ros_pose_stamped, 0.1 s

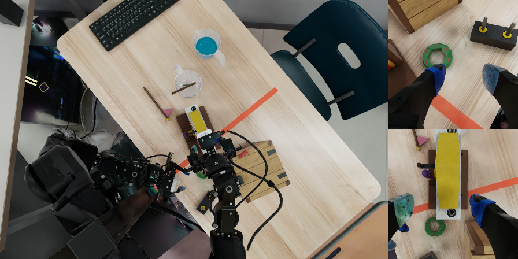R 287 13 200, 16 55 -82, 96 -27 0, 61. L 159 -47 72, 52 -68 -53, -81 -58 -6, 42. Camera 251 21 1074, 4 5 -100, 78 -62 0
right_pose: {position: {x: 0.2874, y: 0.0129, z: 0.1997}, orientation: {x: -0.759, y: -0.577, z: -0.241, w: 0.182}}
right_gripper: {position: 0.0612}
left_pose: {position: {x: 0.1591, y: -0.0475, z: 0.0716}, orientation: {x: 0.770, y: -0.413, z: 0.443, w: 0.201}}
left_gripper: {position: 0.0421}

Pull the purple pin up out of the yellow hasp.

right_gripper: {position: 0.0620}
left_pose: {position: {x: 0.1597, y: -0.0172, z: 0.0710}, orientation: {x: 0.783, y: -0.369, z: 0.466, w: 0.181}}
left_gripper: {position: 0.0416}
